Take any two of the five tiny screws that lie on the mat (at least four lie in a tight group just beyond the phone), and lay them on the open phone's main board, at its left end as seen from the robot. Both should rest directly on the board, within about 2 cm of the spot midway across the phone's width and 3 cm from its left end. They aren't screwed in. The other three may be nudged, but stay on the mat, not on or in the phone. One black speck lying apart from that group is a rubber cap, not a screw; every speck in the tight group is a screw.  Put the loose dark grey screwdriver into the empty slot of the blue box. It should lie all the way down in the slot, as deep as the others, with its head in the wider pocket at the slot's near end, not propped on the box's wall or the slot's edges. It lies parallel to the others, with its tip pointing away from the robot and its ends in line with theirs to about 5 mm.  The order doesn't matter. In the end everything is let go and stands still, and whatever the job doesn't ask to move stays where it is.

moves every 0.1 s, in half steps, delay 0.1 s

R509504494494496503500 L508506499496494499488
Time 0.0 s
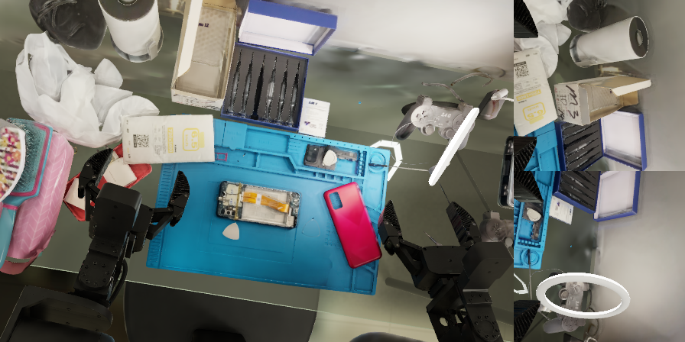C580 R599703258500558582600502499106e599632127 L487706274523559577595501470105e455635148

R520508488491492506500 L516512499491488498488
R549514479483480507500e583484509 L545526500483476495478e527540524
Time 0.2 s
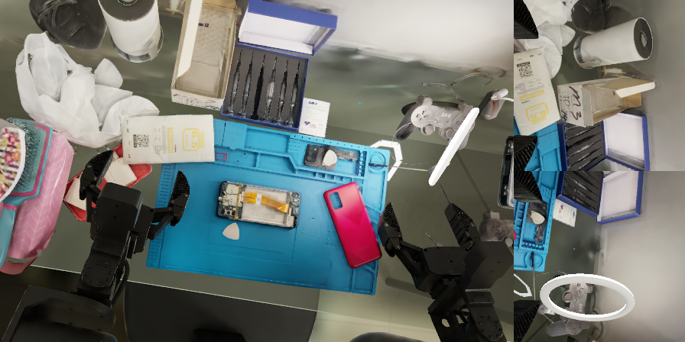C580 R600704256493562578600507504106e604631127 L488709273517564575598499478095e458638149

R567524465476470511500e613478518 L563542501475466494484e552560537
R591532455478458504500 L587556500466476492479
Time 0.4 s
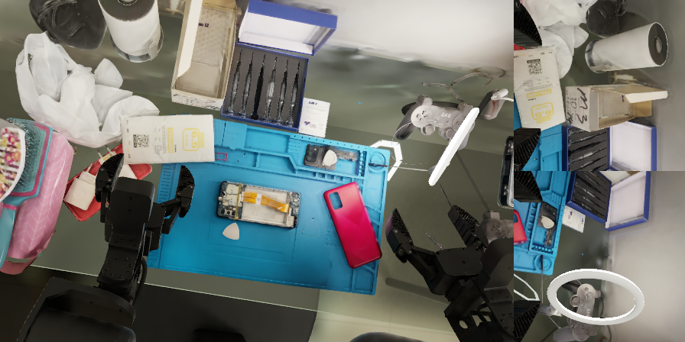C580 R604706254483566573599512513106e612629129 L492714272511570571599498488085e462642152

R594540446484454503500 L592566503460480491485
R589548433491452494500 L587566507458492495479
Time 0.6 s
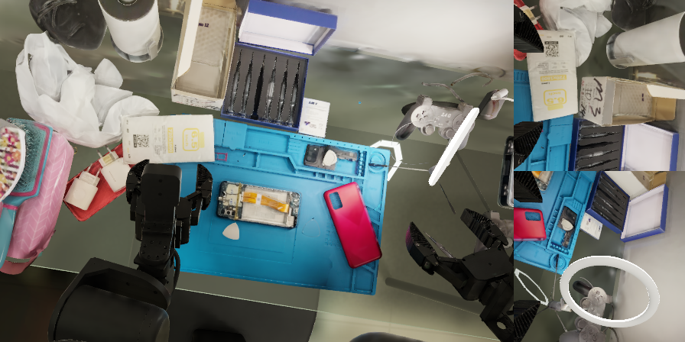C580 R612709248469569565594515529106e623626131 L501721271507580560600494497074e470650159

R580552426494450489500 L585564507459504499485
R570554416486456480500 L570558505463510507479
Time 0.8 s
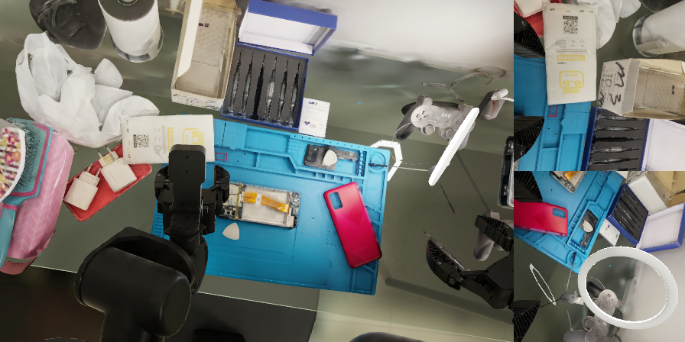C580 R619714241459571557587512547106e630621134 L510729270508588546600493497062e474658170

R568550416482462469500 L567554502463514509485
R549538426478470467500 L563550499467514510483
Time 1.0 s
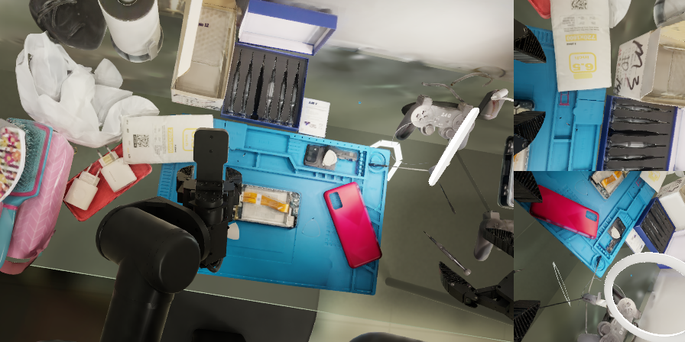C580 R626719233460579547581506558106e635617135 L517734268507594533600495494051e476663182

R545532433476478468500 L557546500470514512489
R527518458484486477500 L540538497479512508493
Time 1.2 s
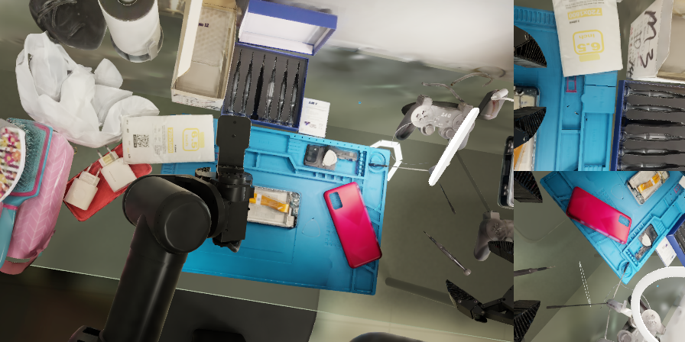C580 R631723226467587537577502564106e639613136 L522739268504598521599498490042e478666193

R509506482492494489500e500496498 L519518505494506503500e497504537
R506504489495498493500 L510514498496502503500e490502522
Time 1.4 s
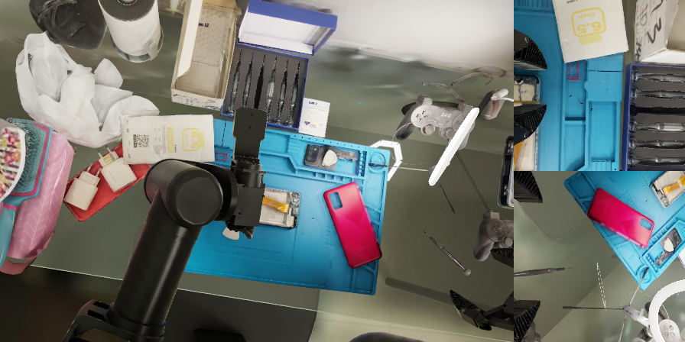C580 R632724223470590533575501566106e639612137 L525741268503598518599499487040e478667198

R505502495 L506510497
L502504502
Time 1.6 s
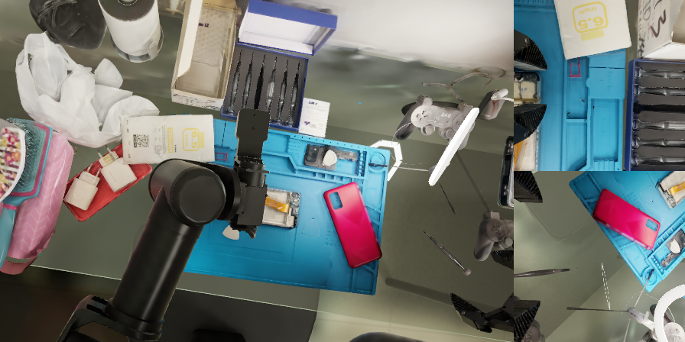C580 R633724223472590532575500566106e639612136 L525743267502599517599500487040e477667199

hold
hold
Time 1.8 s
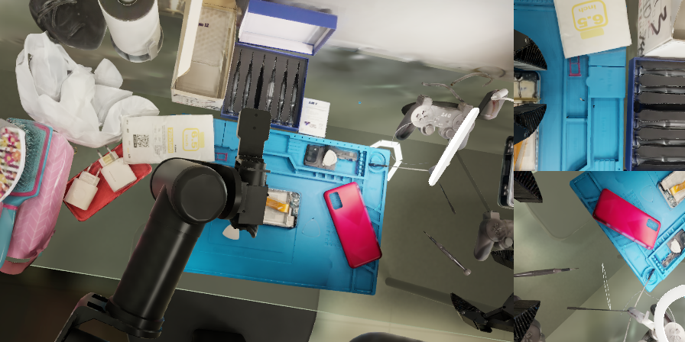C580 R633724223472590532575500566106e639612136 L525743268502599517599500487040e477667200

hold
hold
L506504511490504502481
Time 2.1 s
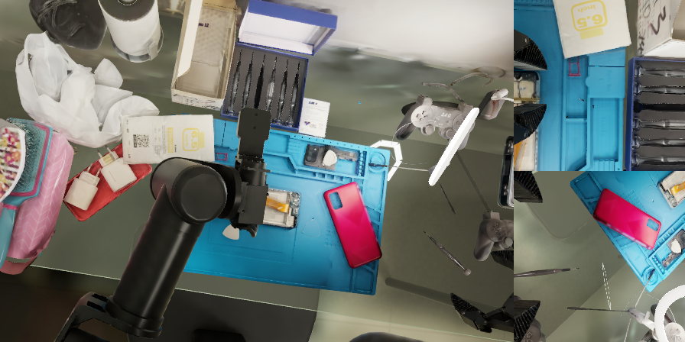C580 R633724223472590532575500566106e639612136 L525743268502599517599500487040e478667201

L512508522480506504481
L523516551466508504476
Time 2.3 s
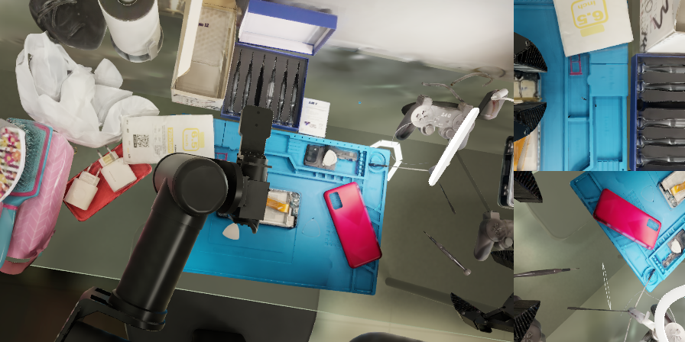C580 R633724223472591532575500566106e639612136 L527745269501600505599500483023e481667211

L528530564455514508485
L518522554471510507491
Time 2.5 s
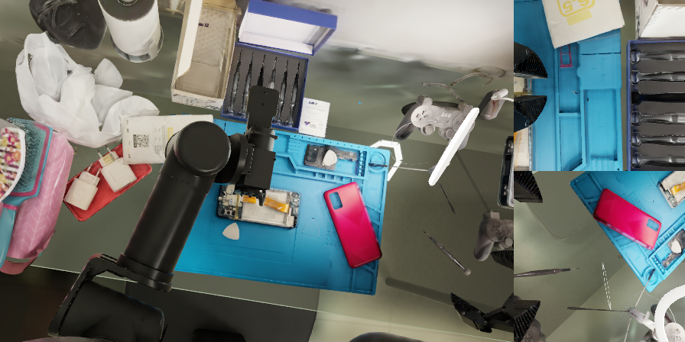C580 R633724223472591532575500566106e639612136 L530747273500600493598499480014e483664223

L505512530487506506500e503470585
L503508506e494488532
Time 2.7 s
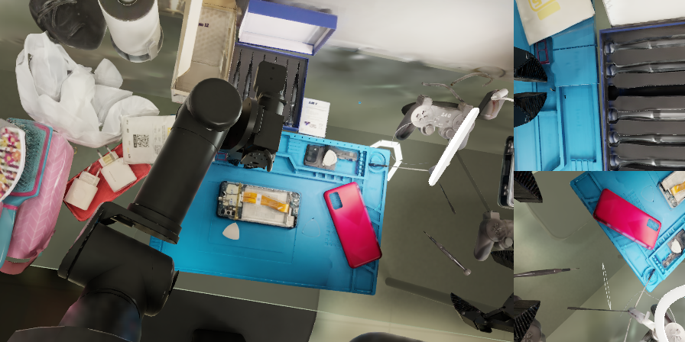C580 R633724223472591532575500566106e639612136 L531748277498599488598499478012e484661234

L496504503
hold
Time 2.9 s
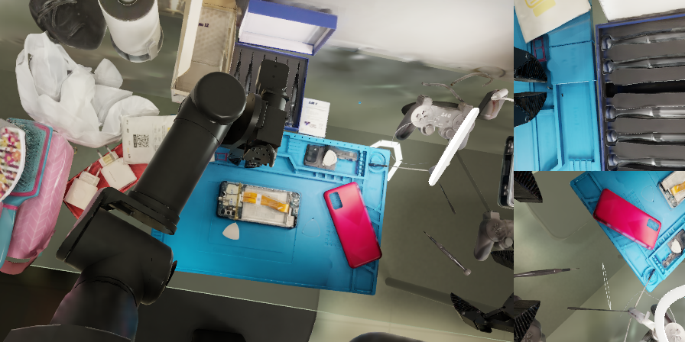C580 R633724223472591532575500566106e639612136 L531749277497599487597500478012e484661236

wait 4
L500500498
L497502496
L498506498
L498510498e476496513
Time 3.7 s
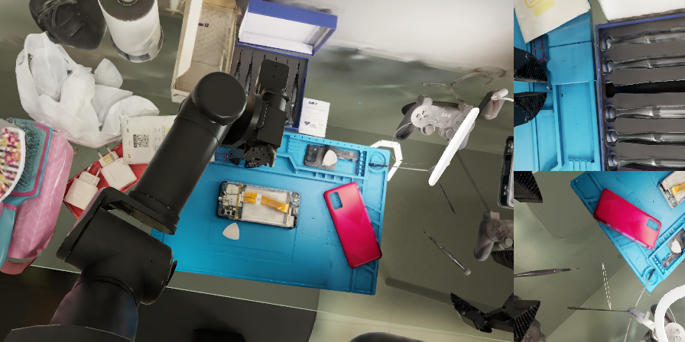C580 R633724223472591532575500566106e639612136 L531749277497599488597500477012e483660236

L498510498e472494515
L492508501
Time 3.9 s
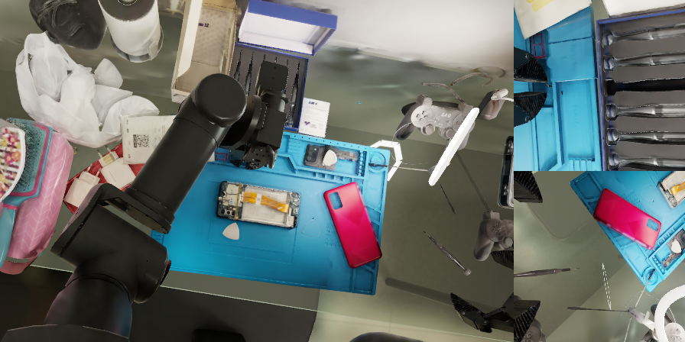C580 R633724223472591532575500566106e639612136 L531750277498599487597499478012e482660238

L496504501
L494504499
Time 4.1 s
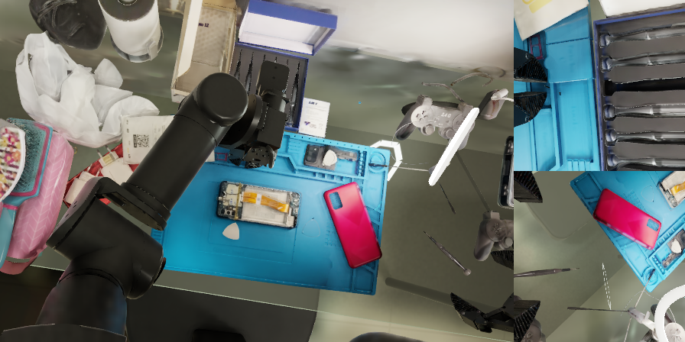C580 R633724223472591532575500566106e639612136 L531750277498599488597499477011e481660239

L494504499
L494504499
L493504497
L493504497
L493504497
L493504497
L494504499
L496504499
L493504497
L493504497
L493504497
L494502499
L494502499
L494502499500498500489
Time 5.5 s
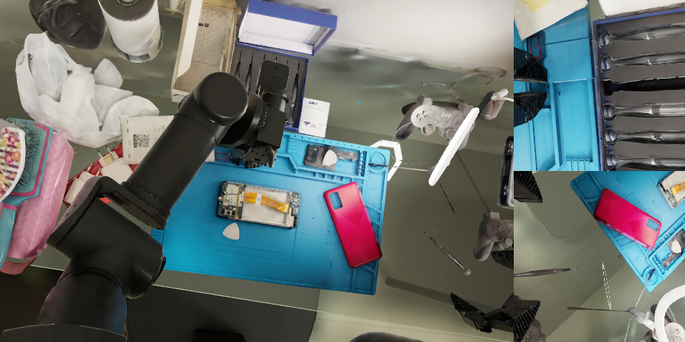C580 R633724223472591532575500566106e639612136 L531750277498599488597499477011e481660239

L494502499500498500489e487498504
L495502497500500500494e487498504
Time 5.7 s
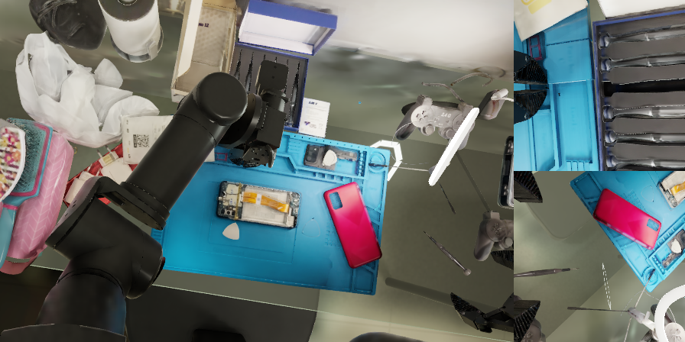C580 R633724223472591532575500566106e639612136 L531750277498599488598499479002e480659239

L496502499
hold
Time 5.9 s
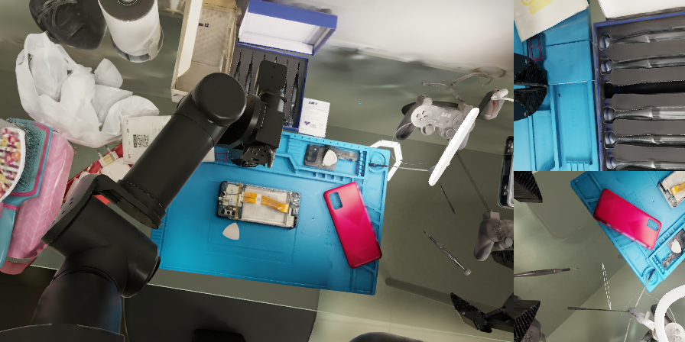C580 R633724223472591532575500566106e639612136 L531750277498599488597499477002e479659239

hold
hold
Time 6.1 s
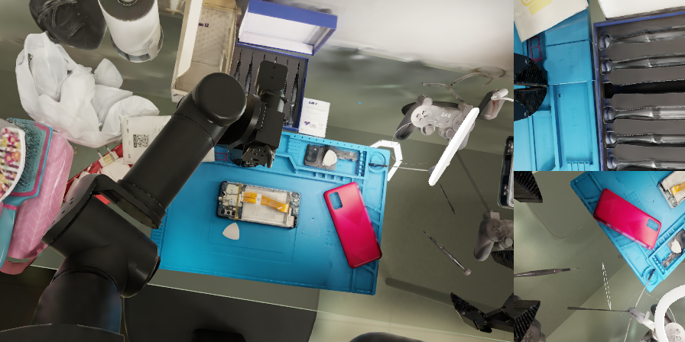C580 R633724223472591532575500566106e639612136 L531750277498599488597499477002e479659239

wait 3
L497490496
L497480494
L497464470500496498499
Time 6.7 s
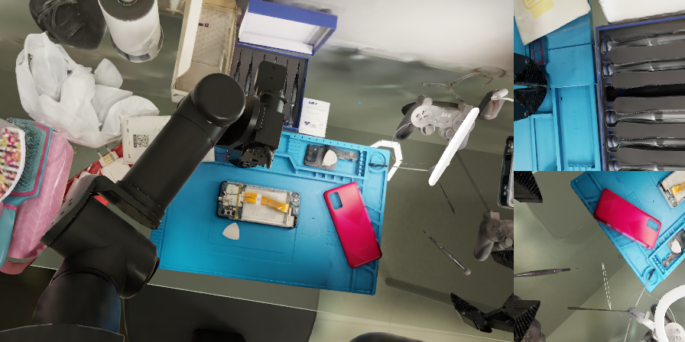C580 R633724223472591532575500566106e639612136 L529749277496599488597501477002e478660237

L493456448500494498499e444518451
L487476417499492496499e426518438
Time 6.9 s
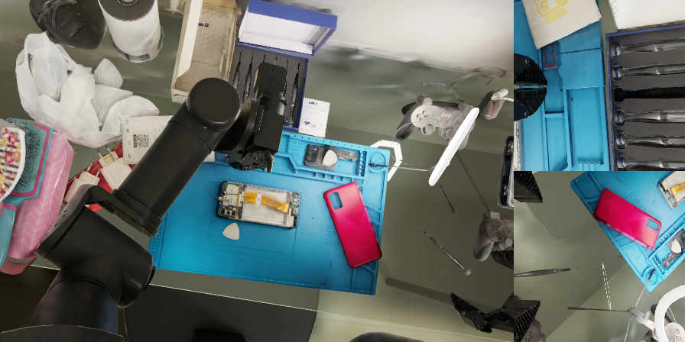C580 R633724223472591532575500566106e639612136 L528744272497599487598500480002e474662233

L478492402500494500499
L485512409498496498499
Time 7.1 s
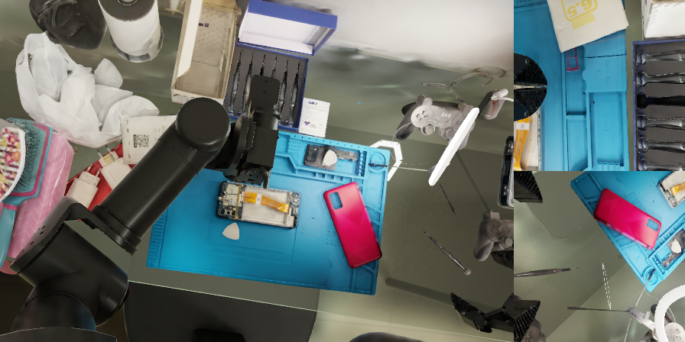C580 R633724223472591532575500566106e639612136 L525744264497599488599501483002e467663227

L492526434500498498499
L500520465e473496495
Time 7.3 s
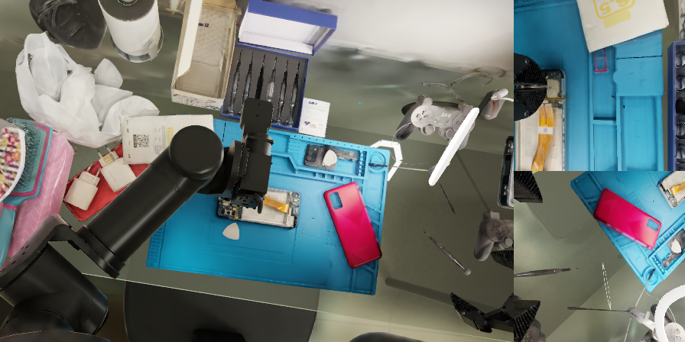C580 R633724223472591532575500566106e639612136 L524746257497599489599501484002e463664223

L505510483e477490516
L504500499
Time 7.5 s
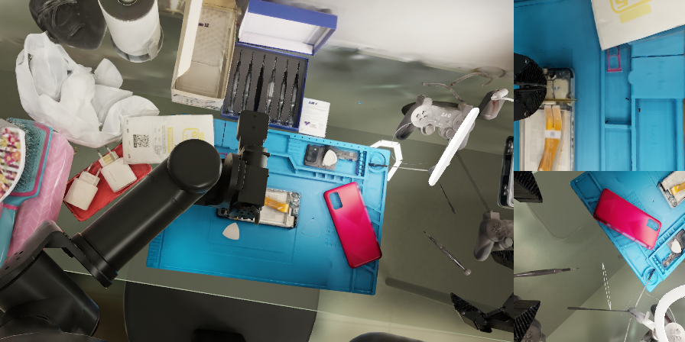C580 R633724223472591532575500566106e639612136 L524748255497599488599501484002e461663223

L504498499
L504498497
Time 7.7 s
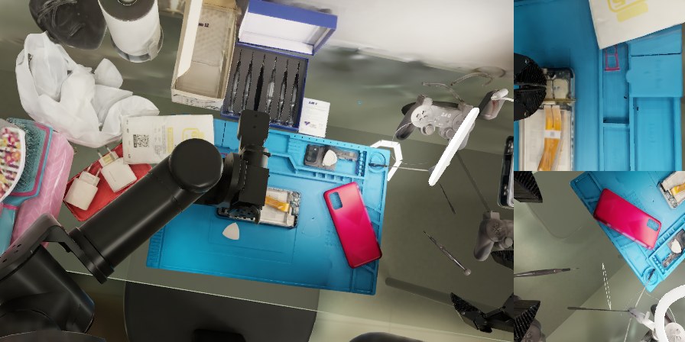C580 R633724223472591532575500566106e639612136 L524748256497599489599501484002e460663224

L504498497
L504498497
L504498497
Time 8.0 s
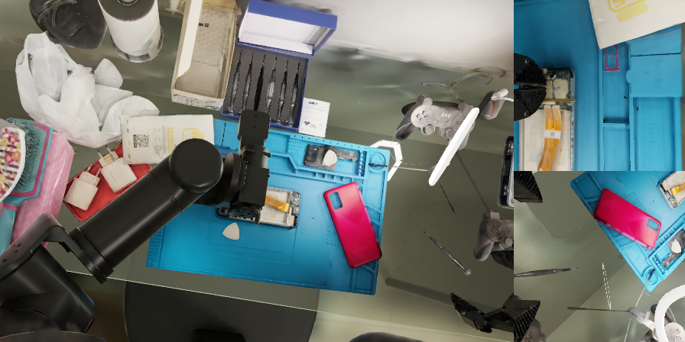C580 R633724223472591532575500566106e639612136 L524748255497599489599501484002e460663224

L504498497
hold
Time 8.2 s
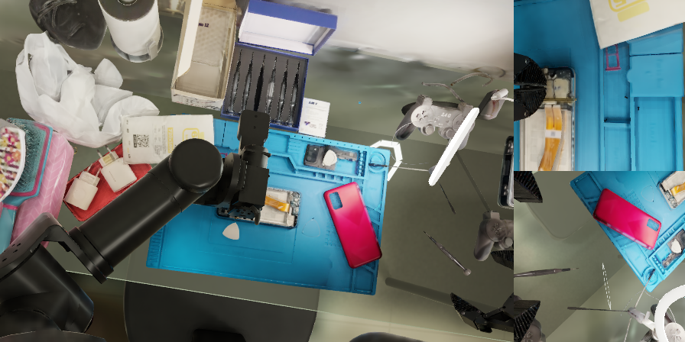C580 R633724223472591532575500566106e639612136 L524748255498599488599500484002e460663224

hold
hold
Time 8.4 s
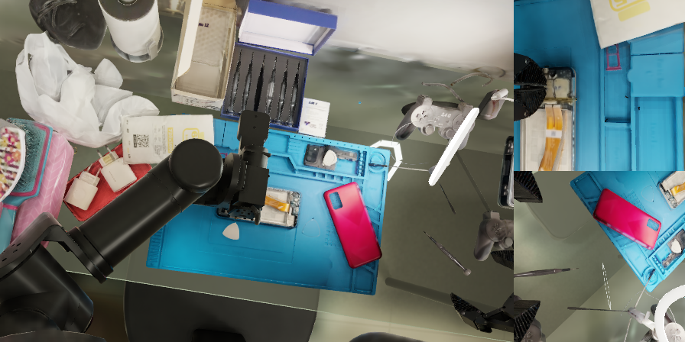C580 R633724223472591532575500566106e639612136 L524748255498599488599500484002e460663224

L502498500500500500514
L500498500500500500507
L500500500
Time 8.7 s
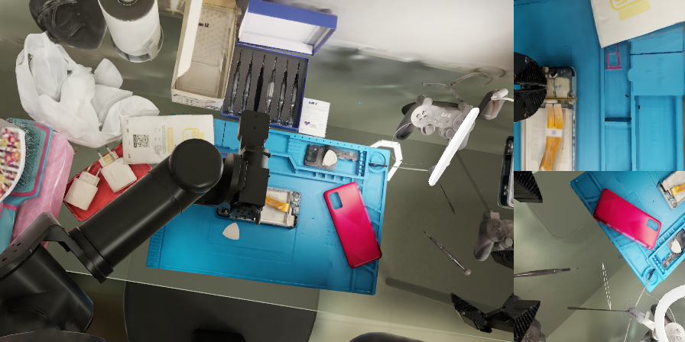C580 R633724223472591532575500566106e639612136 L525748255498599488599500484009e460663224

hold
hold
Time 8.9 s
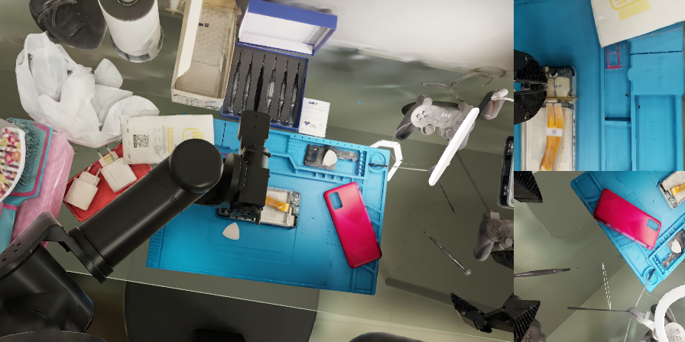C580 R633724223472591532575500566106e639612136 L525748255498599488599500484007e460663224

hold
L506486499
L512472500502502500500
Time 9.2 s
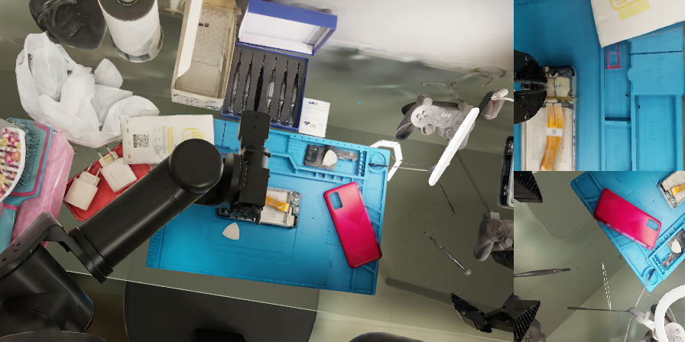C580 R633724223472591532575500566106e639612136 L524747255497599488599501484007e460663224

L554462494509510496500
L587458488515516495500e528502517
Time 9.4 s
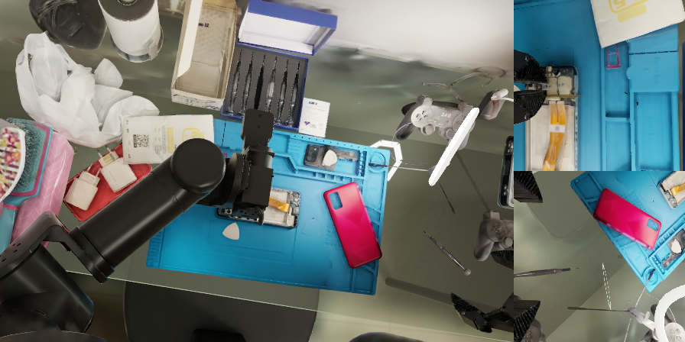C580 R633724223472591532575500566106e639612136 L527743256497600491598501482007e462663224

L618468478519522492507e545502524
L621482484521526494507
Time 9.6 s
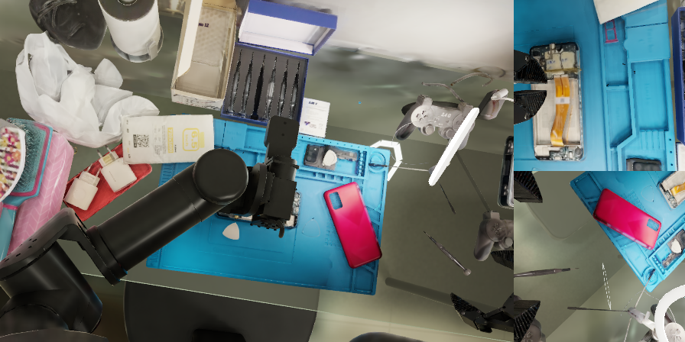C580 R633724223472591532575500566106e639612136 L539740254499600498597501475009e466664226

L626500479521526490510
L622514480521526490507
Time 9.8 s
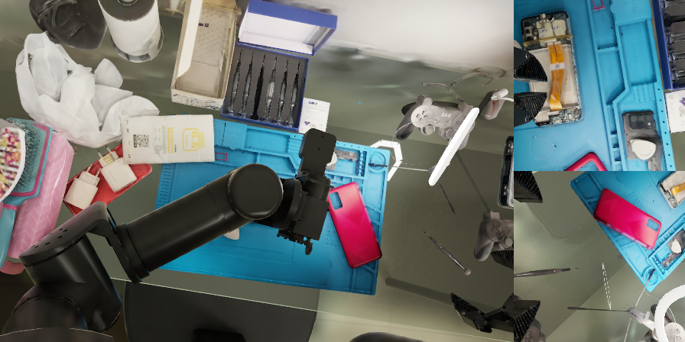C580 R633724223472591532575500566106e639612136 L552739252503600506594499466014e473664227

L598538482517522495505
L583554485513516496500e562492519
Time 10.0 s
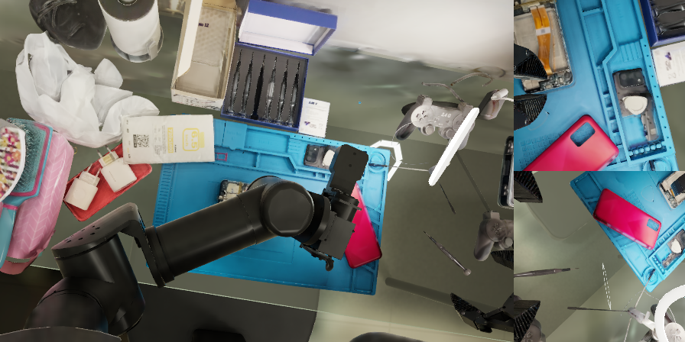C580 R633724223472591532575500566106e639612136 L564742251507599513591499458018e480664228

L539544493506508499500e534492520
L510524500
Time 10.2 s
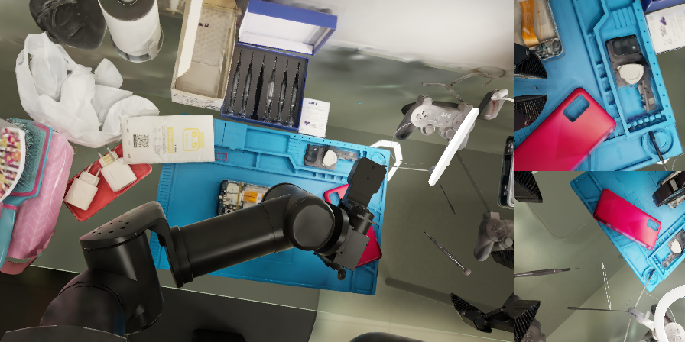C580 R633724223472591532575500566106e639612136 L569747249508599515589500455019e484663229

L501510504
L502504498
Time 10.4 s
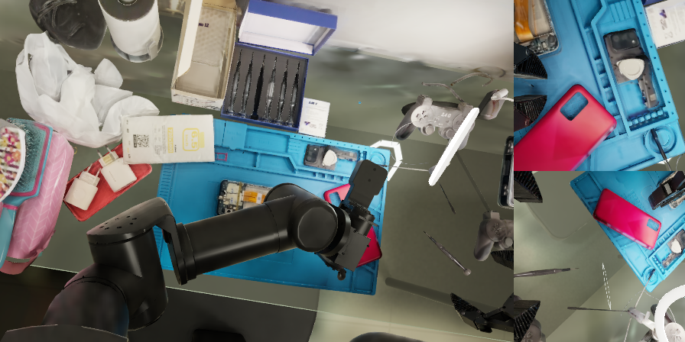C580 R633724223472591532575500566106e639612136 L568749250507599515589500455019e485663230

hold
hold
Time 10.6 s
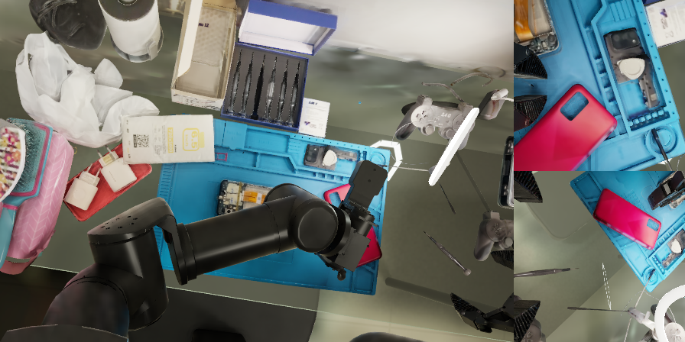C580 R633724223472591532575500566106e639612136 L568749250507599515589500455019e485663230

hold
L500500502500500500494
L498500502500500500494
L499504504500500500494
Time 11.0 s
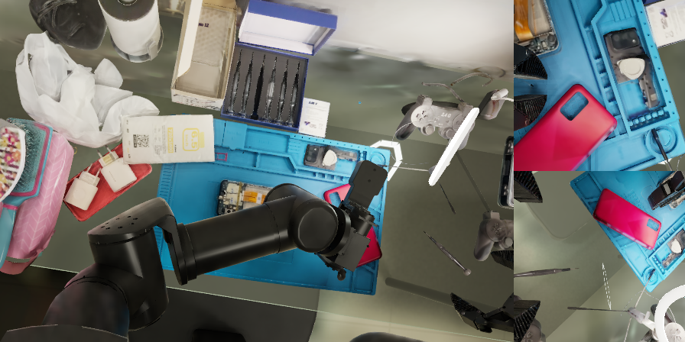C580 R633724223472591532575500566106e639612136 L568749250507599515589500455015e485663230

L499510504
L499510504e497494517
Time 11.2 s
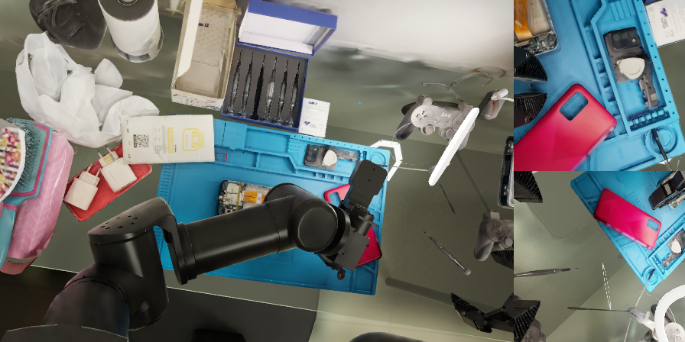C580 R633724223472591532575500566106e639612136 L568750250508599515589500455013e486663230

L500506500e497494517
L496504501
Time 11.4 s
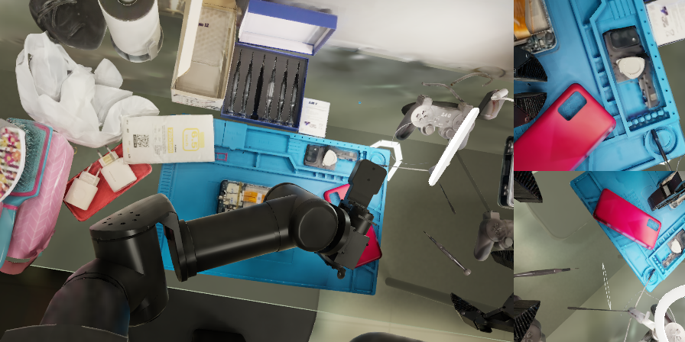C580 R633724223472591532575500566106e639612136 L569750250508599515589500455013e486662232

L494504501
L494504501
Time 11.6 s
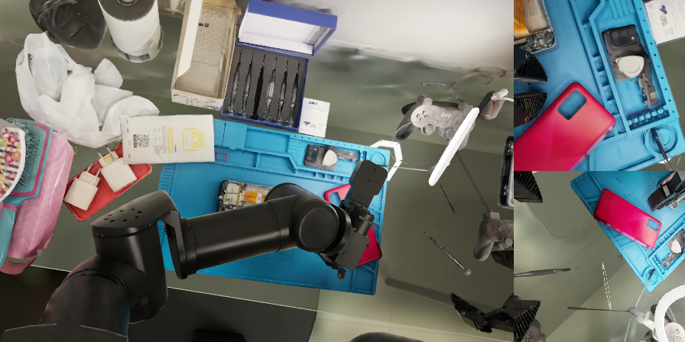C580 R633724223472591532575500566106e639612136 L569750250508598515589500455013e486662232

L494504501
L494504501
L494504501
L494504501
L494504501
L494504501
L494504501
L494504501
L494504501
L494504501
L492500503
L491496506
L493500505
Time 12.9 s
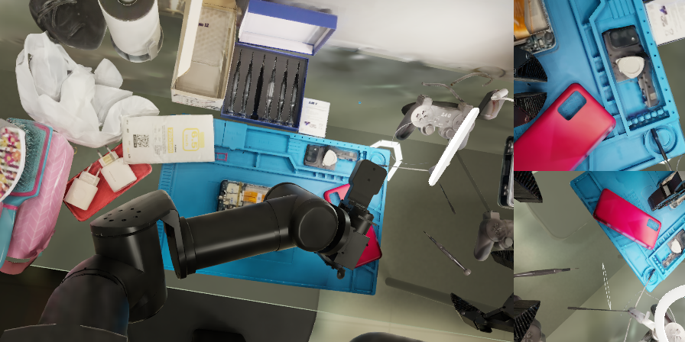C580 R633724223472591532575500566106e639612136 L568750250508599515589500455012e485662232

L498502502
hold
